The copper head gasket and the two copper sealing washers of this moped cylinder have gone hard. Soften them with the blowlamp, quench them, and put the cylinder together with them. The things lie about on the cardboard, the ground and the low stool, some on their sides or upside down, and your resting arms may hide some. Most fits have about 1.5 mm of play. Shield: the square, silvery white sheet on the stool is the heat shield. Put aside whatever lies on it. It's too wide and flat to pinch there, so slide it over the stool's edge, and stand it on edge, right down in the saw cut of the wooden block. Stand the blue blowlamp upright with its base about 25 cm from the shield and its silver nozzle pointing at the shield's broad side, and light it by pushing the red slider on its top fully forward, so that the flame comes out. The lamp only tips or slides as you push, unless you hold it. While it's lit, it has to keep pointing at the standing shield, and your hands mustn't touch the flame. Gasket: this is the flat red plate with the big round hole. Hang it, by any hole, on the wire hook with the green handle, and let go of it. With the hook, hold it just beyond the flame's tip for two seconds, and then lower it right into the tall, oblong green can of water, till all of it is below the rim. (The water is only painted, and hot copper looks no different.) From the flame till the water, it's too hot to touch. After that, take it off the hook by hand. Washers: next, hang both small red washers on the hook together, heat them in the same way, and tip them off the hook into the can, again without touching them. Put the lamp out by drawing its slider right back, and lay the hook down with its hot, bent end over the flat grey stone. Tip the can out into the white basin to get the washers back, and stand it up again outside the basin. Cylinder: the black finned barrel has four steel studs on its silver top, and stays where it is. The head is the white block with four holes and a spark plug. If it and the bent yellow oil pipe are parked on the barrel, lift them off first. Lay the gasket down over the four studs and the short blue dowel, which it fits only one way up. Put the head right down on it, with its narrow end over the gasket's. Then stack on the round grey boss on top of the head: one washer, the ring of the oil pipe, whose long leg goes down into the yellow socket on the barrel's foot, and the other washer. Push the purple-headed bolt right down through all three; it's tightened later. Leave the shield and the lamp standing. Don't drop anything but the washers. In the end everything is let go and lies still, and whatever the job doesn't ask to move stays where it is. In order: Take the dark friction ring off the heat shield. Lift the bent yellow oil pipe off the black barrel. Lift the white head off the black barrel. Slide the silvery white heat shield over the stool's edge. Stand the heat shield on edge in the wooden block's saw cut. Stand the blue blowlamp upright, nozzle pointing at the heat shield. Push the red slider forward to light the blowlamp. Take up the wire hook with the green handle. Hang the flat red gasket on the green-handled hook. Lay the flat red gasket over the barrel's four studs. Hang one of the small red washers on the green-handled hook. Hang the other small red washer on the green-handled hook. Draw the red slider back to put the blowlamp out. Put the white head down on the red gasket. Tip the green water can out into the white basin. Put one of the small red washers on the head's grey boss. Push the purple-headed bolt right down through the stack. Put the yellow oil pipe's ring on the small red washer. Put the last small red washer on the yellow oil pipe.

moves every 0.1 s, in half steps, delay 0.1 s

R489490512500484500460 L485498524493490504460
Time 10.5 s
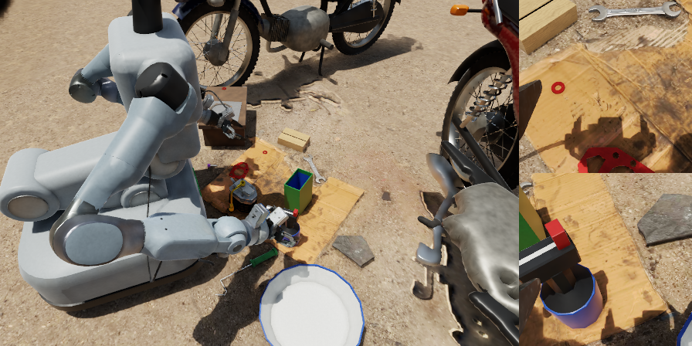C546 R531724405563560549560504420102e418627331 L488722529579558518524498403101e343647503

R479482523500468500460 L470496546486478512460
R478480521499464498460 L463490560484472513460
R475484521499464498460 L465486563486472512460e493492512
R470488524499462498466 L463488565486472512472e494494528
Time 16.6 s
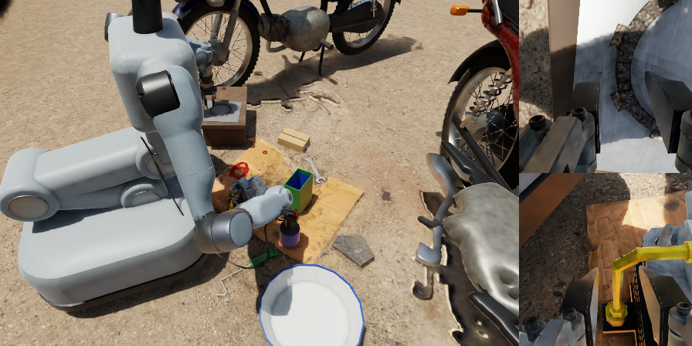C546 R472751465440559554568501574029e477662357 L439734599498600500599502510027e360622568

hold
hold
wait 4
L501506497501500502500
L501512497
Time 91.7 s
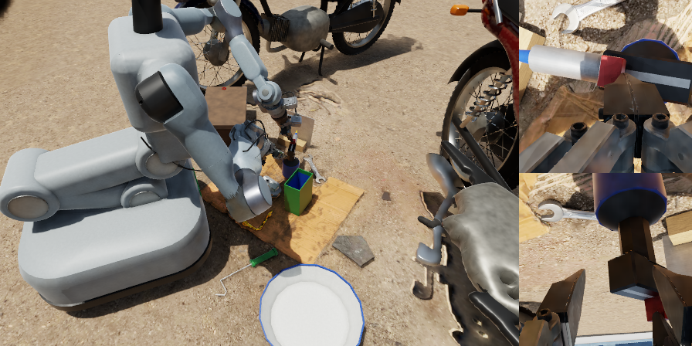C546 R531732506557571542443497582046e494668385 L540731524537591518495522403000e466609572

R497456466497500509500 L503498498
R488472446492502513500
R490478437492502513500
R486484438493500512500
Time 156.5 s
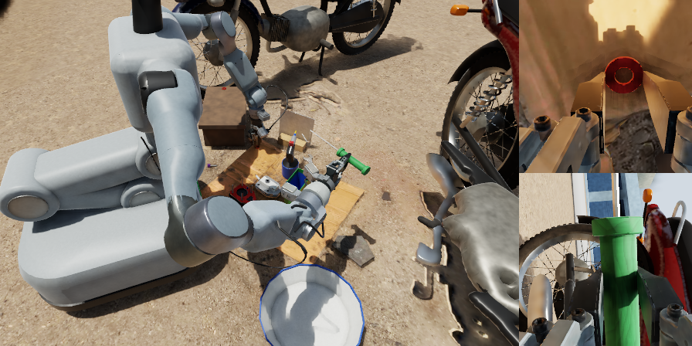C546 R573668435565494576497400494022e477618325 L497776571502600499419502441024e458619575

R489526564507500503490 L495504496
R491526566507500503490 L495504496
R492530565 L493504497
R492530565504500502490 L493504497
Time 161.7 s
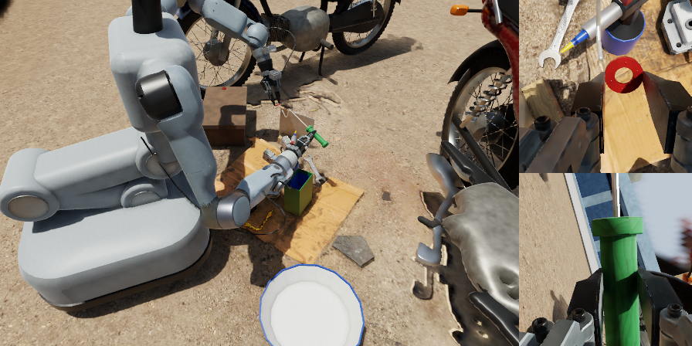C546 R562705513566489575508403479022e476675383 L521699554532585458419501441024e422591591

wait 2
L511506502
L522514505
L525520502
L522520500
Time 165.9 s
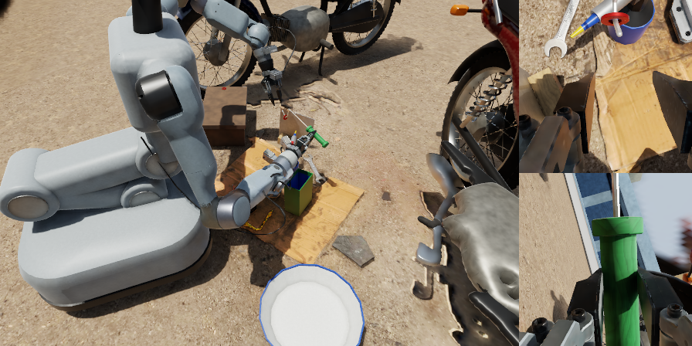C546 R562705513566489575508403479022e476675383 L520702561530587461419502441037e421591591

L458510556509500506500e468508502
L459510558509500506500e468512502
L458512556509500506500
L458512556509500506500
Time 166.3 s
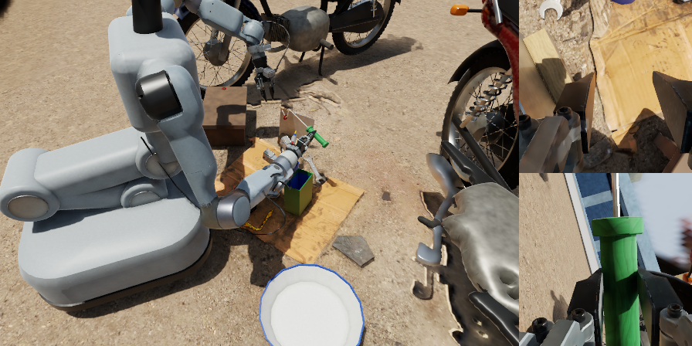C546 R562705513566489575508403479022e476675383 L511705573526591467419502442037e416592591

L458512556509502506500
L458512556509502506500
L458512556509500506500
L456510557509500506500
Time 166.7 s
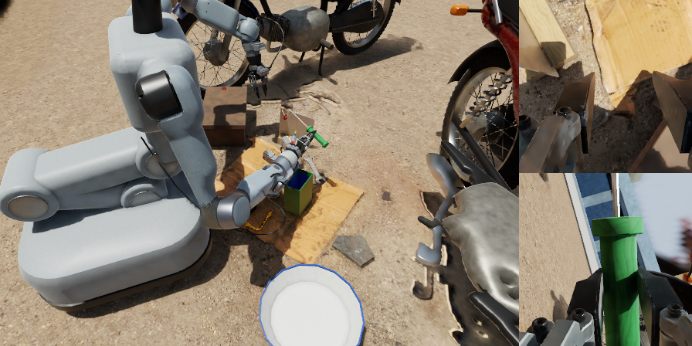C546 R562705513566489575508403479022e476675383 L503707584522594472418502443037e411592591

L456510557509502506500
L456512557509502506500
L456512557509500506500e477512498
L456512557509500506500e477512498
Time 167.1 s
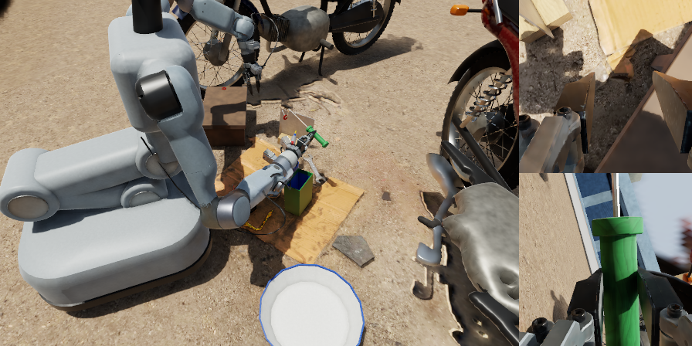C546 R562705513566489575508403479022e476675383 L494709596518596479417503444037e408592591

L458512556509500506500
L456512557509502506500
L453512557509502506500
L453512557509500506500
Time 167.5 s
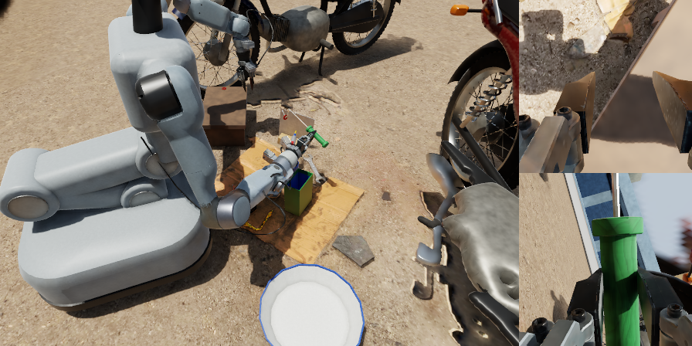C546 R562705513566489575508403479022e476675383 L485711607514598485417503445037e404593591

L455512556509500506500
L455512558509500506500
L455510558510500508500
L452512558510500508500
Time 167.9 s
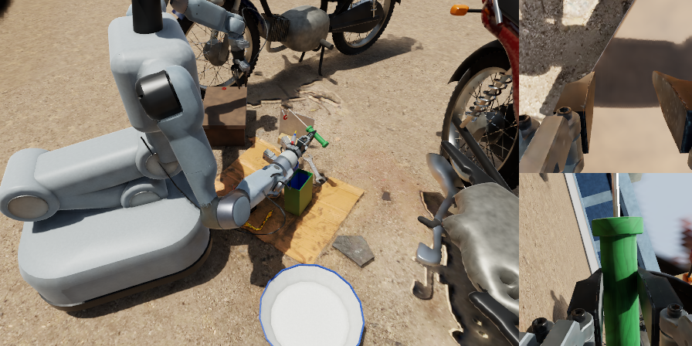C546 R562705513566489575508403479022e476675383 L477713619510599491416503445037e402594591

L453512557509502506500
L452512558509502506500
L452514558510500508500
L452514558510500508500e494514499
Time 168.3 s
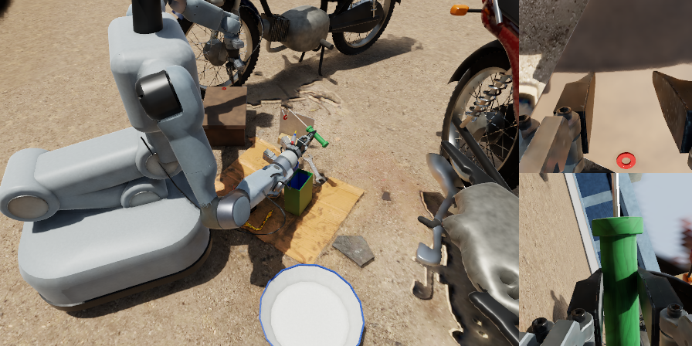C546 R562705513566489575508403479022e476675383 L468715630505600498416503446037e401594591

L453512557507500507500e494514499
L453512557507500507500
L452512558510500508500
L459512551509502506500
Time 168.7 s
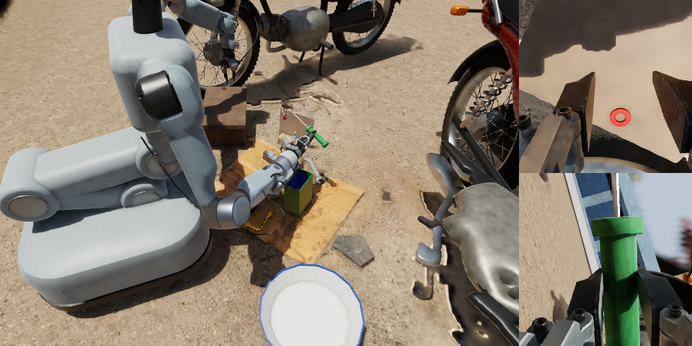C546 R562705513566489575508403479022e476675383 L459717641501600504415503447037e401596591

L464510543506502506500
L469508537506500506500
L481506522
L485506514
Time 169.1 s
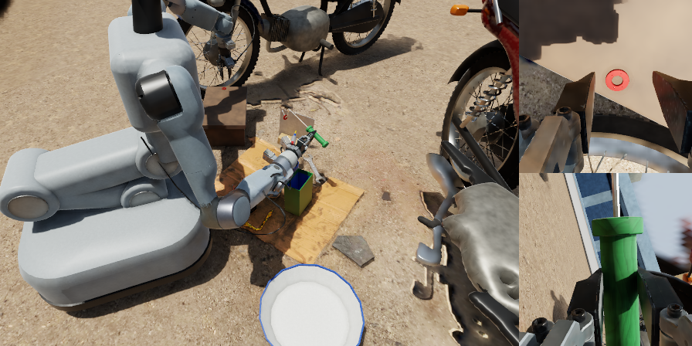C546 R562705513566489575508403479022e476675383 L453718648498600508415503447037e402596591

L485506517502502503500
L483506518
L485504514504502502500
L487504513
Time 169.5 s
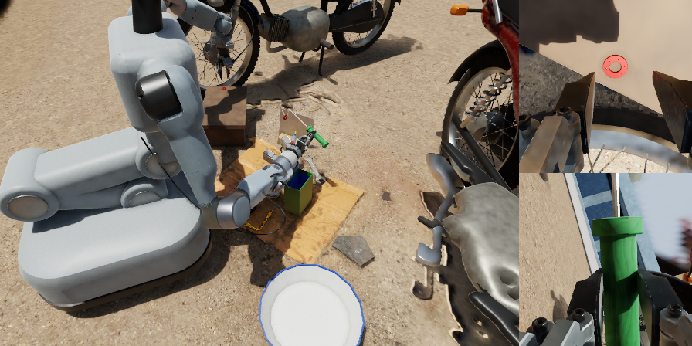C546 R562705513566489575508403479022e476675383 L451719652498599510415503448037e402597591

L486504512
L487504513502500503500
L489504512
L494504506
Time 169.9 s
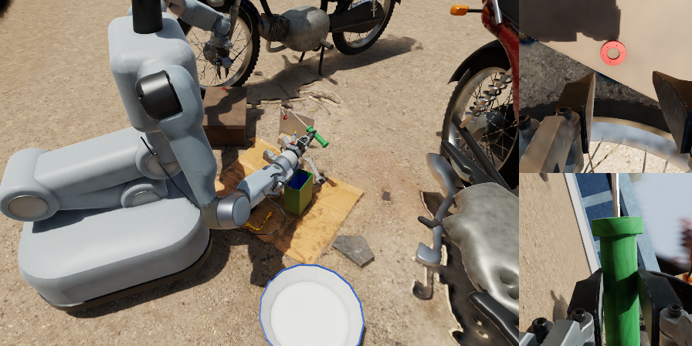C546 R562705513566489575508403479022e476675383 L450719654497599511415503448037e402597591

L494502502
L497502499
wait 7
L502524506498512501500
L504542509498520501500
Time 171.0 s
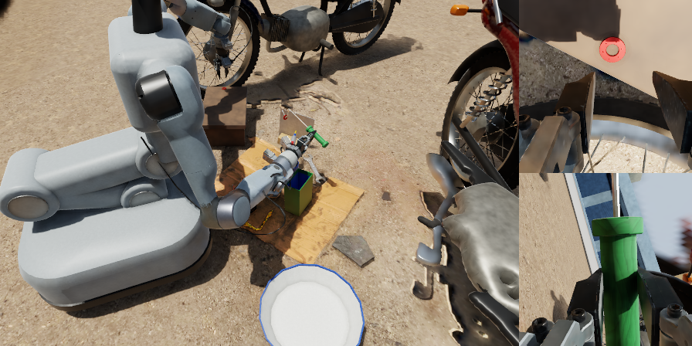C546 R562705513566489575508403479022e476675383 L450721654497599511413503452037e404597591

L498536508498514501500
L493528507
L495528508
L497526502
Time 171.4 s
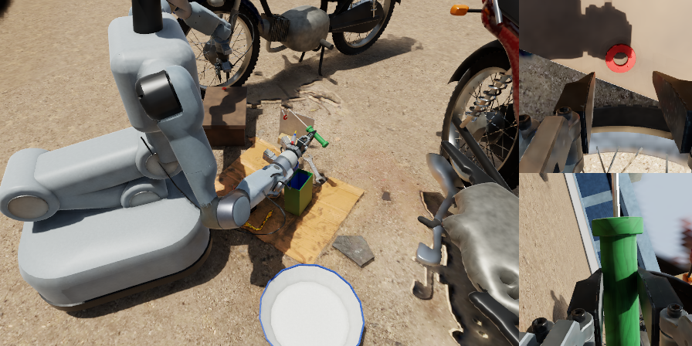C546 R562705513566489575508403479022e476675383 L450728656497599510410502457037e409600591

L495520503
L497516502
L498516501
L498516501
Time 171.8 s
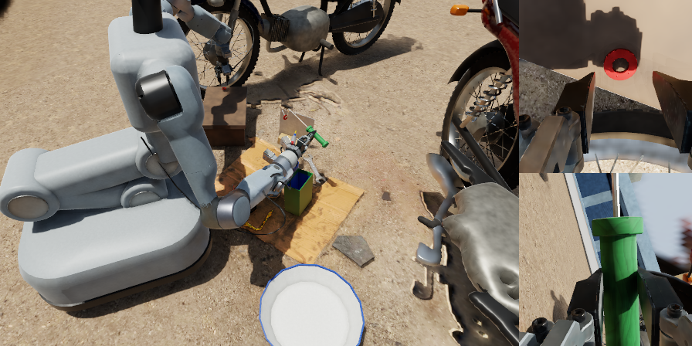C546 R562705513566489575508403479022e476675383 L449732656497599510410502457037e412602591

L498514501
L499512503
L501508502
hold
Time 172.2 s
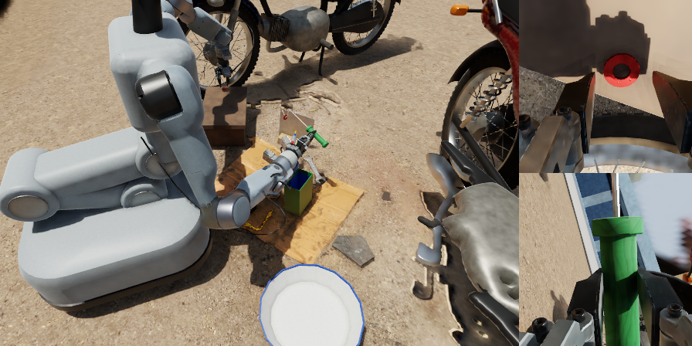C546 R562705513566489575508403479022e476675383 L449734656497599510410502457037e414603591

hold
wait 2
L502504499
L504508499499498498500
L502508499
